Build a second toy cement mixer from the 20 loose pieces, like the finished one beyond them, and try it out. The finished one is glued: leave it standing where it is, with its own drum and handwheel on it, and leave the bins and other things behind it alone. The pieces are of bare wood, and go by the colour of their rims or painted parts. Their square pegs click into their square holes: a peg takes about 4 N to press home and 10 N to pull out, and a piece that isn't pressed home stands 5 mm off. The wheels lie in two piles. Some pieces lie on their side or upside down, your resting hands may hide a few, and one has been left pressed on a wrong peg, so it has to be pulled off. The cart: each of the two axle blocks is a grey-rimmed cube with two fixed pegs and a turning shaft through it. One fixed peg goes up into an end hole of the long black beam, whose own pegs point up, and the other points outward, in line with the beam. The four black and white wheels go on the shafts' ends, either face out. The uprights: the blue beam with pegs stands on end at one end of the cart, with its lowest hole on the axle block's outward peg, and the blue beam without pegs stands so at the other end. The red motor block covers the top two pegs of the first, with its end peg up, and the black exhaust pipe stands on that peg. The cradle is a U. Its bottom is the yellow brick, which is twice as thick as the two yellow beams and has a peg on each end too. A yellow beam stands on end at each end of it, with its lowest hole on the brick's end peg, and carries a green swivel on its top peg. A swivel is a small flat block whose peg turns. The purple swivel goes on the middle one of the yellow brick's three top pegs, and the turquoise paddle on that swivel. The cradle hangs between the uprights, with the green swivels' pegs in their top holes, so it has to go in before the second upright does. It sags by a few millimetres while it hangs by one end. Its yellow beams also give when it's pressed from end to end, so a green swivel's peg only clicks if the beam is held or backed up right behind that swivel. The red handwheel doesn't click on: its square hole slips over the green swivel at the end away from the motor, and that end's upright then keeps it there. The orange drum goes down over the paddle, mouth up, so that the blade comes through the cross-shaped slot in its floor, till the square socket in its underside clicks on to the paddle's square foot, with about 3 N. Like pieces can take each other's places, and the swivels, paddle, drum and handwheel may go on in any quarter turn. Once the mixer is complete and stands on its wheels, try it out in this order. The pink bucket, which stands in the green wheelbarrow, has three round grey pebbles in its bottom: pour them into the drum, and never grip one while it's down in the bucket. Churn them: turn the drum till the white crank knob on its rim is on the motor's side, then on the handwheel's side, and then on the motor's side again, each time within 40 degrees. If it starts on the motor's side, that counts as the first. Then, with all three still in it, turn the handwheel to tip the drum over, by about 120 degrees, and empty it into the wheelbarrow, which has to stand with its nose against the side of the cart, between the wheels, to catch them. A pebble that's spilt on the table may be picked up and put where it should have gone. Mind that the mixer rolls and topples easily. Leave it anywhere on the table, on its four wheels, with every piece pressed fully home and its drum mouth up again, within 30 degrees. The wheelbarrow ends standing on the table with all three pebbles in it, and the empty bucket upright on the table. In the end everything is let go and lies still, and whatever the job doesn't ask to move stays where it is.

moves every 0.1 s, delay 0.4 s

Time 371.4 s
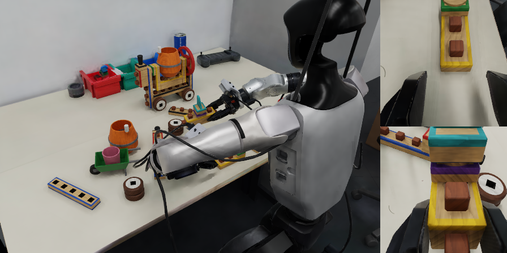C535 R509632459410535472462474589031e599606466 L513647421572553544554497416045e494595364

L501501498
L501501498
L501501498
L501501498
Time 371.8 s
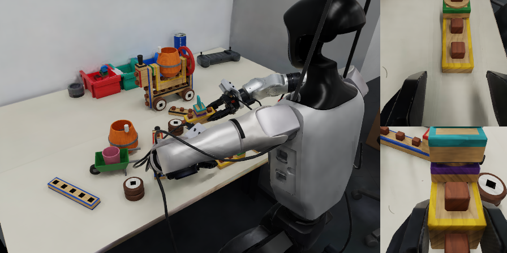C535 R509632459410535472462474589031e599606466 L513646421572553545554496416045e494595364

L501501498
L501501498
L501501498
L501501498
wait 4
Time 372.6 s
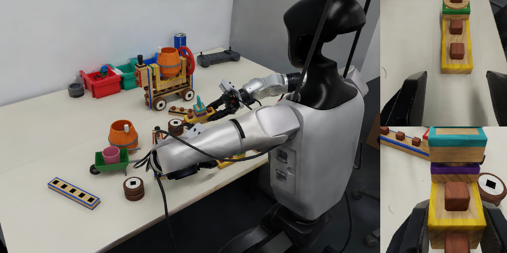C535 R509632459410535472462474589031e599606466 L514646421573552545555496416045e494595364

L506509503
L512517507501500499500
L516521509
L515520508
L512517507
L512515507
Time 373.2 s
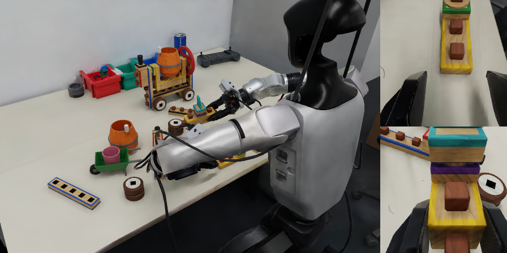C535 R509632459410535472462474589031e599606466 L516649422573551545555495417045e494597365

L508510504
L504505501
L501503500
L501502500
